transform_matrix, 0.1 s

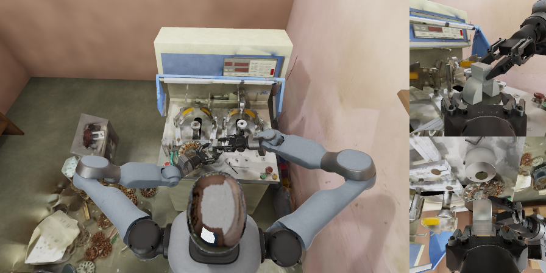R 508 -7 181, 21 86 -46, -97 24 0, 42. L 514 -12 129, 66 -73 -18, -75 -67 0, 81. Camera -132 15 1193, 56 3 -83, 4 -100 -1
right matrix: -0.108 -0.971 0.212 0.508 -0.452 0.237 0.860 -0.007 -0.885 -0.003 -0.465 0.181; gripper: 0.042
left matrix: 0.118 -0.746 0.655 0.514 -0.131 -0.666 -0.735 -0.012 0.984 0.001 -0.176 0.129; gripper: 0.081

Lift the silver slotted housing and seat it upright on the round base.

right matrix: -0.103 -0.972 0.213 0.507 -0.417 0.237 0.877 -0.009 -0.903 0.001 -0.430 0.176; gripper: 0.000
left gripper: 0.040
